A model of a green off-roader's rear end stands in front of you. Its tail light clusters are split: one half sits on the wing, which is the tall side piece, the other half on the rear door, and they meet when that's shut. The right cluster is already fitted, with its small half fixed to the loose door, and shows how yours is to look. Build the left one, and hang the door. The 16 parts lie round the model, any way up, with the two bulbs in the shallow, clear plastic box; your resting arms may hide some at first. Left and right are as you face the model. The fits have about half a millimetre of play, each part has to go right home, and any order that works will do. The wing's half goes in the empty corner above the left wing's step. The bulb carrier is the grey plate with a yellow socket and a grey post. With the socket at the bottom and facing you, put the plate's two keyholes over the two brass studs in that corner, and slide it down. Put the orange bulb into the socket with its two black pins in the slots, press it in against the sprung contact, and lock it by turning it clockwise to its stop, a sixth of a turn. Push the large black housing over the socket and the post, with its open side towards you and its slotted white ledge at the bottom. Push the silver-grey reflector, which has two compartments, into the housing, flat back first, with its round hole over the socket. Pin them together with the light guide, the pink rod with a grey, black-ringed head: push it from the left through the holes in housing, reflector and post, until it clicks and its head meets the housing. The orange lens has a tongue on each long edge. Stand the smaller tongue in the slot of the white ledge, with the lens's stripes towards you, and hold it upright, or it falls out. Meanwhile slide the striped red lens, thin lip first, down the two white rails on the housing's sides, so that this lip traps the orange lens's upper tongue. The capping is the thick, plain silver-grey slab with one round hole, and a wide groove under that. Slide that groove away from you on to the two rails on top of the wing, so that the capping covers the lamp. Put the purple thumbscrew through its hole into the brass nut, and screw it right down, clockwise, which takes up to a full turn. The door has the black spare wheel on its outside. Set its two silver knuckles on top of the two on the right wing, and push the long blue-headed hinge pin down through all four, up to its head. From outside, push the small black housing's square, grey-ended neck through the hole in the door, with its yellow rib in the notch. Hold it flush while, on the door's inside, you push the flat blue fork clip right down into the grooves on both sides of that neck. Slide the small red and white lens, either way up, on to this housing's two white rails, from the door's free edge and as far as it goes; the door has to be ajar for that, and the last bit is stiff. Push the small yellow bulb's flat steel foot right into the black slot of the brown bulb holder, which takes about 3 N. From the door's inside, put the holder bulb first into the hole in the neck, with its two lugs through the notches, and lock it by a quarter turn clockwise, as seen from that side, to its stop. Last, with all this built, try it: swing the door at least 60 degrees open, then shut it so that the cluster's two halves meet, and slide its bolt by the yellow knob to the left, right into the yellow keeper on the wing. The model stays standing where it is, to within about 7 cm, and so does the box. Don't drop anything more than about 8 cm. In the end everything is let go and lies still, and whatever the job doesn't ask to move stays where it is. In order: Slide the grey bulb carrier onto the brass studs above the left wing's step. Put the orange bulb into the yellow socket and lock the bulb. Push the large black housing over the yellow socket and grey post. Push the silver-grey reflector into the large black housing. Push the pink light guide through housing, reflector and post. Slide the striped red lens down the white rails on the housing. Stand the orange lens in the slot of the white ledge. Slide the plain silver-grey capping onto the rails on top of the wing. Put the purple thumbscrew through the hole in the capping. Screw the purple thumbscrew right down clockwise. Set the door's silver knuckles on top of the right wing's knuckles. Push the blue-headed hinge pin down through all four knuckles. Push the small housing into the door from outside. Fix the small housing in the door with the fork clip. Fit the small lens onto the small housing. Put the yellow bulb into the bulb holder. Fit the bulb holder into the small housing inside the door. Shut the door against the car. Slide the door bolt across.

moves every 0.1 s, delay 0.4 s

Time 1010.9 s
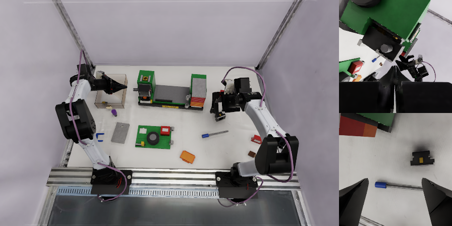C560 R564709374468581550594519530089 L446691402575545548521415548000

L500516500493509484500
L500514500494507484500
L501509497495505486500
L506504494496504488500
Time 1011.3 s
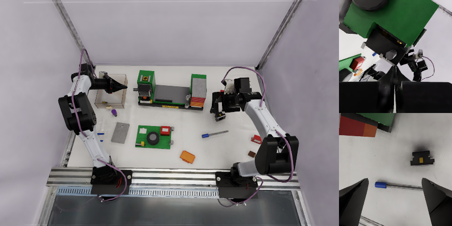C560 R564709374468581550594519530089 L445696405582541539519416550000

L509499494497503490500
L511497495497502491500
L513499495497502492500
L514499495497501492500
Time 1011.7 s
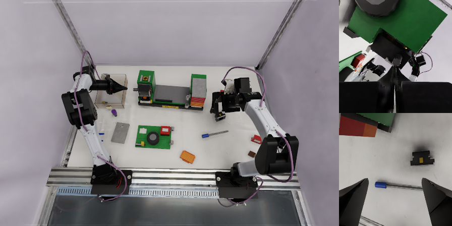C560 R564709374468581550594519530089 L444700406587537534516416552000

L515499494497502493500
L513495494497502493500
L510491495499502493500
L507490495499501493500
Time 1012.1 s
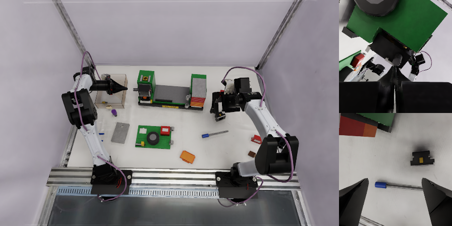C560 R564709374468581550594519530089 L445701406587536533514416552000

L507490495499501493500
L507490494498501493500
L506491494498501494500
L505492496499501496500
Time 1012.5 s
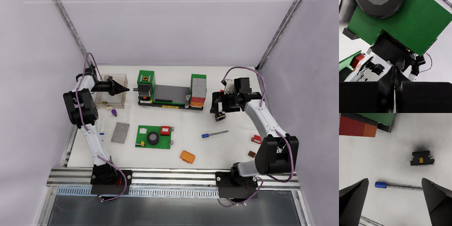C560 R564709374468581550594519530089 L446702406588536532514417553000

L504494497
L502497497
L501500498
L500502499
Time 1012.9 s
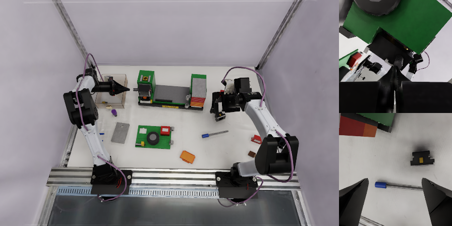C560 R564709374468581550594519530089 L447701405589532532511416554000

L499502500
L499502500
L499502500
L499502501
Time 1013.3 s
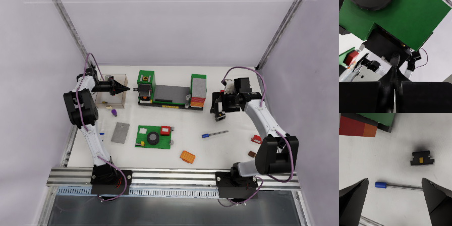C560 R564709374468581550594519530089 L448699405590530531509416554000

L499502501
L499502501
L499502501
L499502501
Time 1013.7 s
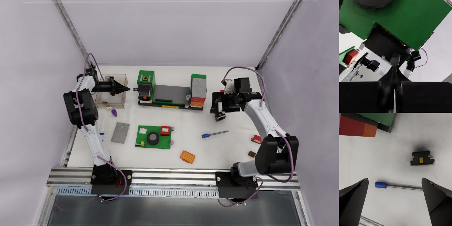C560 R564709374468581550594519530089 L448699405590530531509417554000

L502502501
L506503501
L506503501
L508502501
L508499502503501502500
L507498503503500502500
L508499503503500502500
L509500502503500502500
L507500502503500502500
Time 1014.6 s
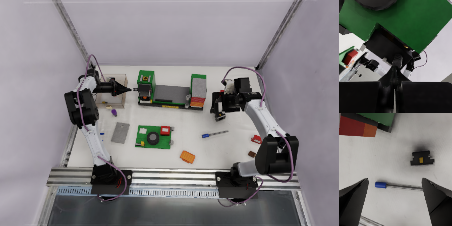C560 R564709374468581550594519530089 L450700404590530530509418556000

L504500503503500502500
L503499503502500502500
L503500502
L503500502
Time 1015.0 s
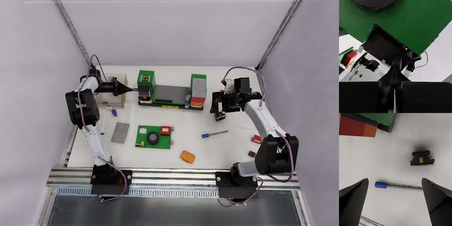C560 R564709374468581550594519530089 L452700404590530531509417555000

L503500502
L503500501
L503500501
L503500500
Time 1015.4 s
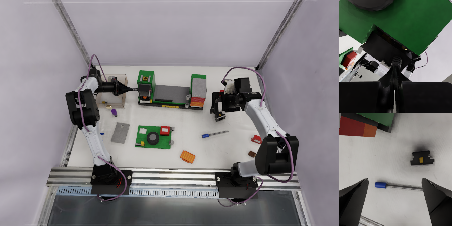C560 R564709374468581550594519530089 L452700405590530531509417555000

L503500499
L503500499
L503500499
L503500499
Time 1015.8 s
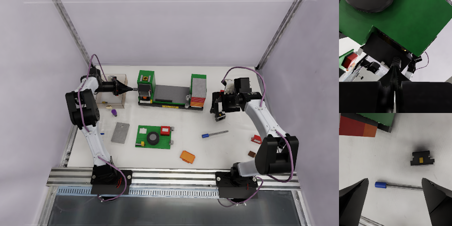C560 R564709374468581550594519530089 L452700405590531532510416553000

L503500499
L502500499
L502500499
R507499511500503497500 L495502501
R514498522500507494500 L488504503500499500500
R522497535501510490500 L481502503
R528496542501513488500 L475501503
R524496532501512490500 L475502504
R525497528501512491500 L478507503
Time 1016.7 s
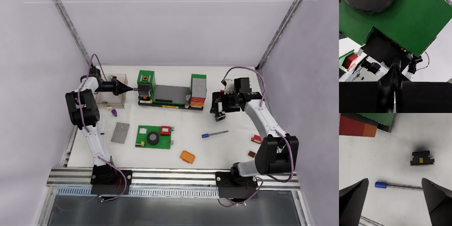C560 R564709375468581550594519529089 L452700405589532532511416554000

R524498523501512491500 L480512502497498499500
R524497525501512491500 L481513503497498499500
R522497521501510493500 L481512505498497499500
R520497518500509494500 L481511505499497499500
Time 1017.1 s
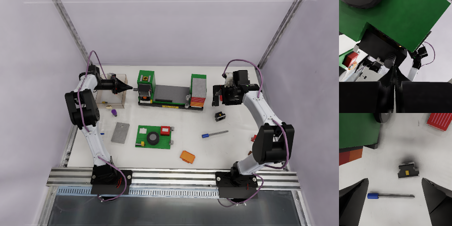C560 R569709386480583552597510522089 L451697405590532530513415551000

R518497515500508495500 L483510504499497499500
R517497514500508495500 L489506503
R515498512500507495500 L497501502
R515499510500507495500 L502497501
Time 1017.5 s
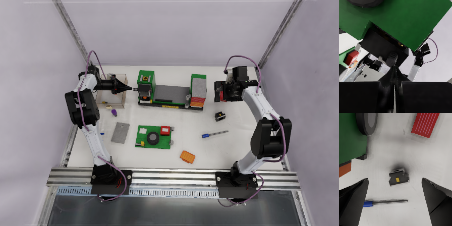C560 R574709392488583554599504516089 L449699405590532530513416553000

R514498510500507496500 L503497500
R514498510500507496500 L503497500
R513498509500507496500 L502498500
R512498506500506497500 L501498500
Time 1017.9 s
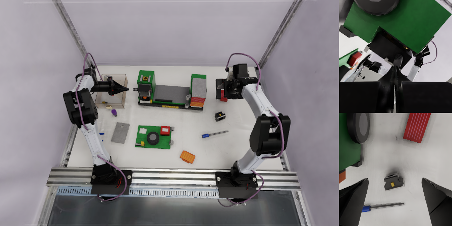C560 R576709395493583555599500512089 L446701406589532532511416554000

R510498504500505498500
R509498503500504498500
R508498503500504498500
R508498503500504498500
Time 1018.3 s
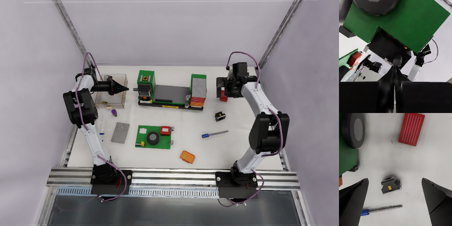C560 R577709397496583555600498510089 L446701406589532532511416553000

R507498503500504499500
R505499501
R502500500
hold
